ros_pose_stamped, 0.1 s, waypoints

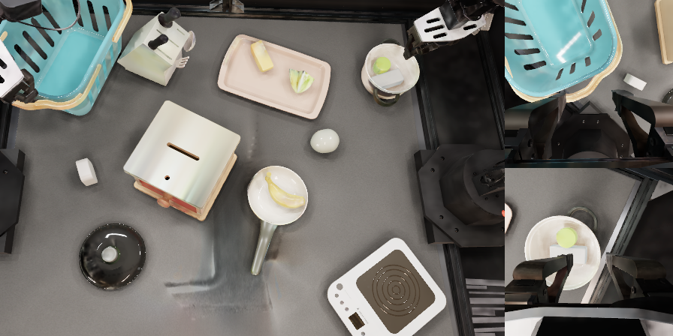R 286 -379 85, 13 14 -98, 35 -93 -9, 39. L 141 330 188, 12 -11 -99, -70 -71 -1, 52. Camera -183 40 781, 30 -10 -95, -4 -99 10
right_pose: {position: {x: 0.2857, y: -0.3795, z: 0.0851}, orientation: {x: -0.980, y: -0.175, z: -0.076, w: 0.058}}
right_gripper: {position: 0.0395}
left_pose: {position: {x: 0.1414, y: 0.3303, z: 0.1879}, orientation: {x: 0.923, y: -0.377, z: 0.079, w: 0.029}}
left_gripper: {position: 0.0518}

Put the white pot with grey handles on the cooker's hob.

right_pose: {position: {x: 0.2860, y: -0.3847, z: 0.0865}, orientation: {x: -0.979, y: -0.176, z: -0.078, w: 0.064}}
right_gripper: {position: 0.0394}
left_pose: {position: {x: 0.1415, y: 0.3300, z: 0.1880}, orientation: {x: 0.920, y: -0.382, z: 0.082, w: 0.031}}
